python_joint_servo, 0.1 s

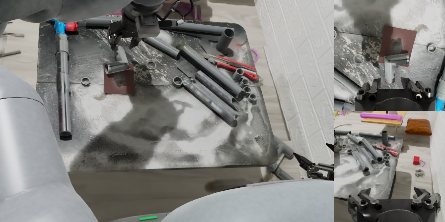R joints -111 79 73 135 15 -35 -42, 290 -343 105, 77 20 -60, 23 -97 -2, 97. L joints -31 -71 83 -70 16 -21 62, 605 72 49, 21 4 -98, -18 98 0, 44. Camera -6 209 841, 46 -25 -85, -12 -97 22
right.servo_j([-1.945, 1.378, 1.278, 2.361, 0.270, -0.613, -0.733])
right.gripper.move(0.097)
left.servo_j([-0.536, -1.240, 1.448, -1.216, 0.279, -0.371, 1.082])
left.gripper.move(0.044)

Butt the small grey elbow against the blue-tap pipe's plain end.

left.servo_j([-0.523, -1.245, 1.450, -1.205, 0.284, -0.366, 1.074])
left.gripper.move(0.045)
